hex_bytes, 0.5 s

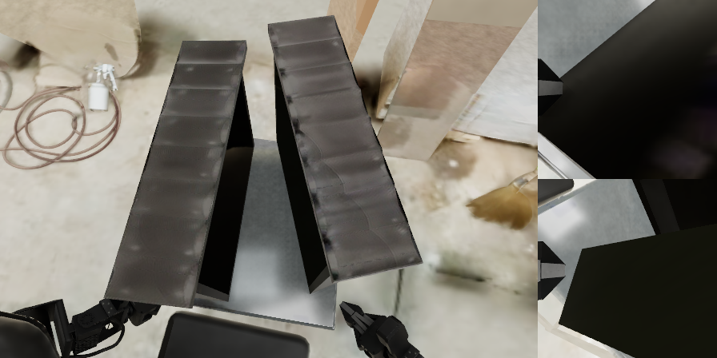R 150 811 19, -56 56 61, 75 3 66, 0. L -266 819 82, 59 63 49, 67 -5 -74, 0. Camera 872, -4 92 40, 100 4 0

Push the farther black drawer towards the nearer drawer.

7E8B0C7C88A07687DCFFF831879845881816797FFF
